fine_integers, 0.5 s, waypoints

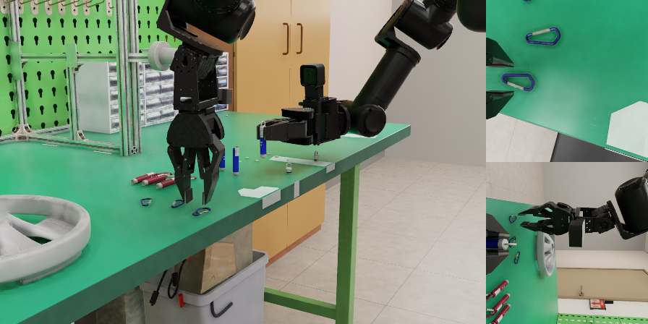R 410 61 98, 19 98 0, 98 -19 0, 13. L 389 326 32, 0 0 -100, -96 -27 0, 27. Camera -173 1087 297, 51 -83 -22, -85 -53 0
41007,6102,9753,-13524,-11086,-13483,1259,38856,32578,3184,25025,-18979,-31,2675

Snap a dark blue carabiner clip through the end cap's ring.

41008,6085,9751,-13532,-11083,-13477,0,38646,33303,2503,25022,-18992,-53,2750
